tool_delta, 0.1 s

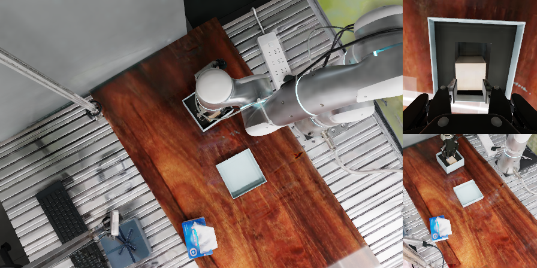R 33 1402 217, 0 100 0, 79 0 61, 40. Camera 1503, 0 100 9, 100 0 0

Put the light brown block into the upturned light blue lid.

R499503506499499500533
